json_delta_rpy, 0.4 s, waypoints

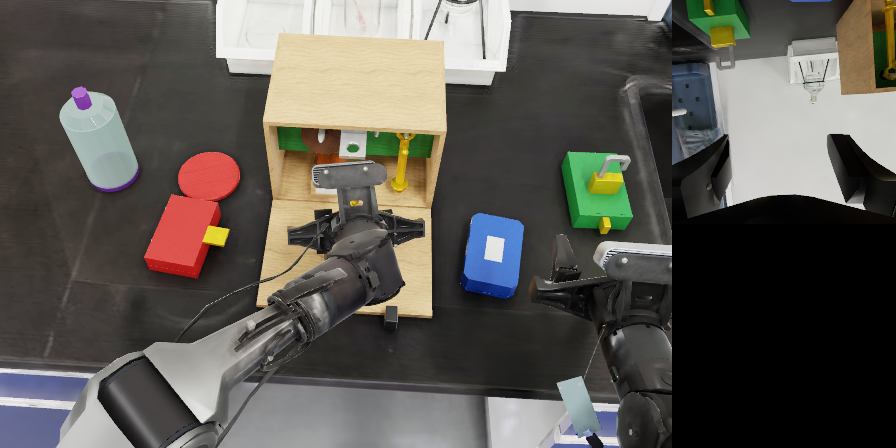R 416 -272 211, 96 3 -27, 0 100 9, 68. L 519 0 96, 73 10 -67, -14 99 0, 42. Camera 17 -17 816, 56 4 -82, 7 -100 0

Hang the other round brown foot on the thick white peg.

{"right": {"position": {"x": 9.8, "y": 73.4, "z": -27.5}, "rotation": {"roll": 3.2, "pitch": -2.4, "yaw": 2.4}, "grip": 0.63}, "left": {"position": {"x": -20.4, "y": -0.8, "z": 21.9}, "grip": 0.47}}
